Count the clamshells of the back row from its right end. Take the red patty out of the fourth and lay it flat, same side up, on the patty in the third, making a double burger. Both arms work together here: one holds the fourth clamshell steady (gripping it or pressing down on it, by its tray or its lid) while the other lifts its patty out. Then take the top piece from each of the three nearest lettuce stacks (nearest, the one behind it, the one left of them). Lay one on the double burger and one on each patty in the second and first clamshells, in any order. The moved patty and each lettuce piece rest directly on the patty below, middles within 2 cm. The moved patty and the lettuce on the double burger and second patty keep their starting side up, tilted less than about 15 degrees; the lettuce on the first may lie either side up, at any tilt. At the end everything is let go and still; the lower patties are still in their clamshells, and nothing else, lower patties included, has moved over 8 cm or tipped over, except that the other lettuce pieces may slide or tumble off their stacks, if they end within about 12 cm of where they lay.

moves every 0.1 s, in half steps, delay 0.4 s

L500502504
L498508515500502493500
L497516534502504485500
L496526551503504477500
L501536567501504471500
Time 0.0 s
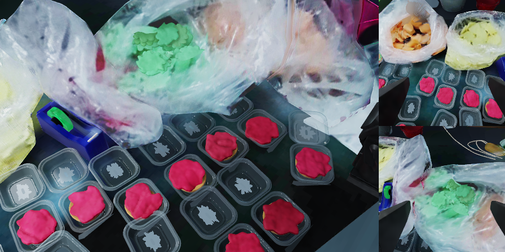C551 R507576400437562546561502580087 L425576295437562547560501580086

L503546578500504465500
L507556589499504461500
L515568598497504457500
L523578603495502454500
L533588604491500451500
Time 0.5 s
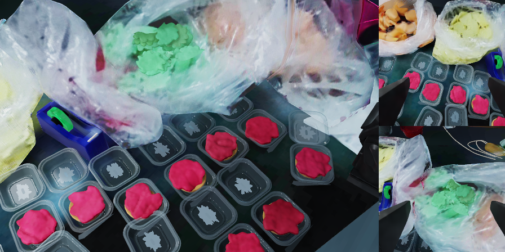C551 R507576400437562546561502580087 L425582306450571549562490578086

L542596601487498452500
L551602595485498453500
L558604589484496454500
L564606578481494458500
L568604566479494461500
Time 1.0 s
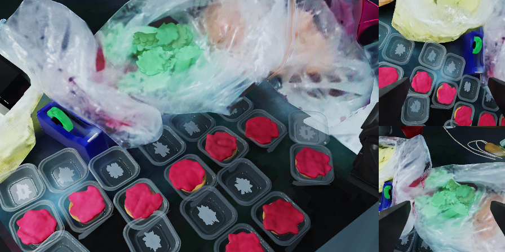C551 R507576400437562546561502580087 L431602331481587545554471579086

L568600554476494465500
L566590544477494470500
L559580532480494475500
L548566522484494482500
L537548515487494487500
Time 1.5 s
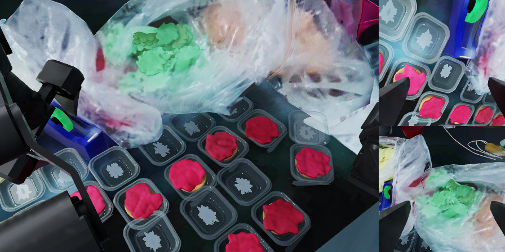C551 R507576400437562546561502580087 L446628350513595529539468587086

L522526510493496492500
L509510504
hold
hold
hold
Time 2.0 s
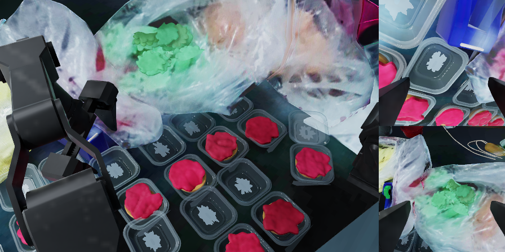C551 R507576400437562546561502580087 L459645356528595516529476593086

hold
R488510496499496498500
R456538482498488497500
R416578458493478492500
R388614428491468489500
R381644392491460485500
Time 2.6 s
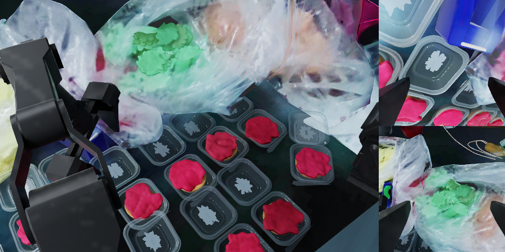C551 R507577399437563546560502580087 L460646356529594515528476593086

R389664359492456484500
R413674333494454483500
R446672322496454482500
R481660329499456482500
R506634351501462486500
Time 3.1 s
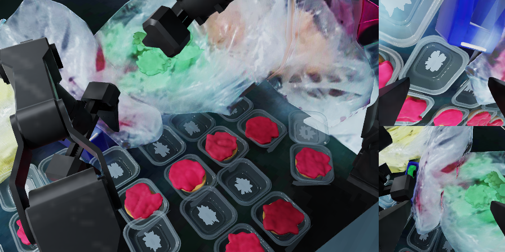C551 R483602382434571525538502592087 L460646356529594515528476593086

R519600388500472488500
R516558434500484493500
R509524476
R502504496
hold
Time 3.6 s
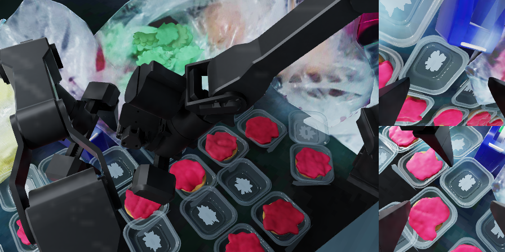C551 R475641341441580500502501600087 L460646356529594515528476593086

hold
hold
R496506500 L500506500500500500460
R493510500 L500510500499500498460
R494514501 L502514499497500499460
R496514500 L500514500498500501460
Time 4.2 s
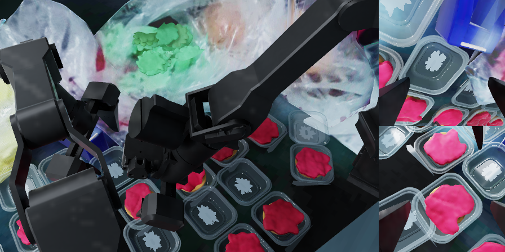C551 R477646336442582498498501600087 L460646356529594515528476593086

R496514500 L502514499500500500472
R494510501 L502512499500500500483
R497510502 L500510500
R497510502 L500508500
R498508501 L502508499
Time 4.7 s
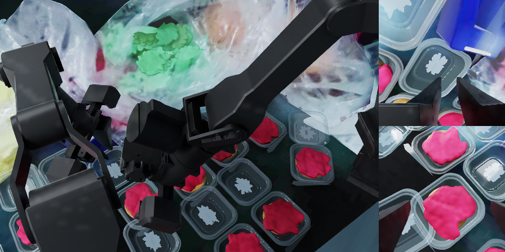C551 R476649336442582498498501600087 L459648356529594515528476593008

R497506499 L502508499
R500506500 L502510499
R500506500 L500510500
R503508501 L500512500
R500508500 L502512499
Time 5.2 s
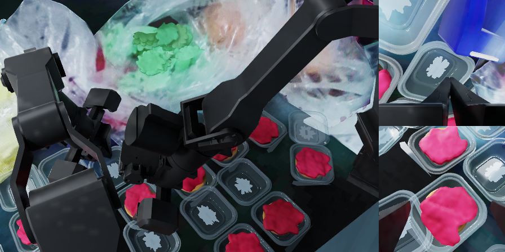C551 R475651336442582498498501600087 L460650356529594515528476593000

R500510500 L502512499
R502510499 L502512499
R502506499 L502510499
R502504499 L501506497
hold
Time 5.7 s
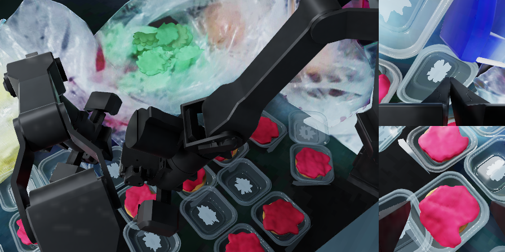C551 R475653336442582498498501600087 L460653356529594515528476593000

L502504499
L502504499
L502504499
hold
R500500500500500500466
R500500500500500500466
R500500500500500500481
hold
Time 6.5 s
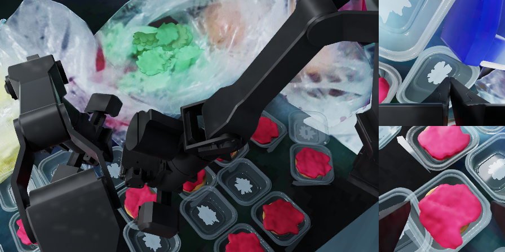C551 R475654336442582498498501600087 L460653356529594516528476593000

hold
hold
R500486500500500500507
R500470500
R519458516
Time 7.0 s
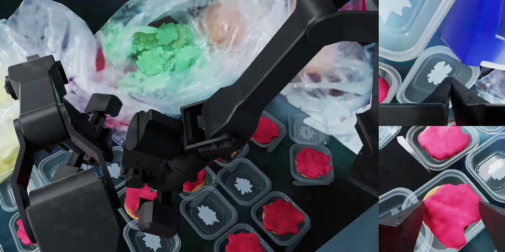C551 R475654336442582498498501600056 L460653356529594516528476593000

R542456531
R555458541
R556456538
R533472524
R511492507
hold
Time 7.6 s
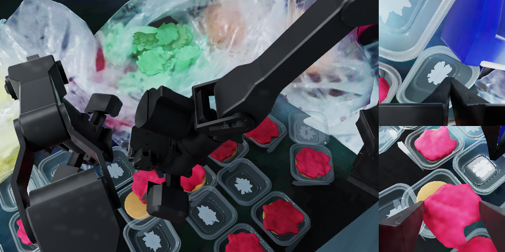C551 R480645340442582498499501600056 L460653356529594516528476593000

hold
hold
hold
R510512505
R535538519
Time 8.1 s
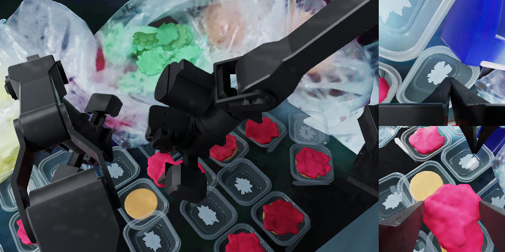C551 R485641344442582498498501600056 L460653356529594516528476593000

R556558527
R550548521
R524522509
R505504501
hold
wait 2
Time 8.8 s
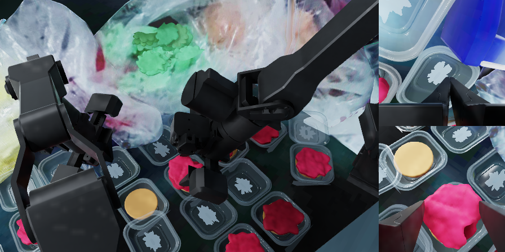C551 R494650349442582498499501600056 L460653356529594516528476593000

R500506500
R500514500
R502512499500500500521
R502504499500500500521
R500500500500500500512
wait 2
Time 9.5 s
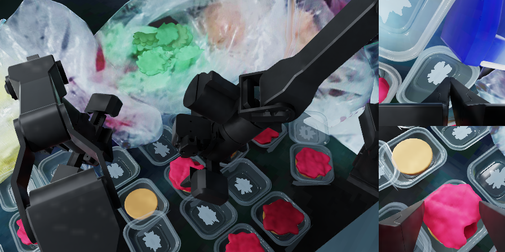C551 R494651349442581498498501600060 L460653356529594516528476593000

hold
hold
hold
R500478500 L498466497500502500540
R500454500 L496430493500500500540
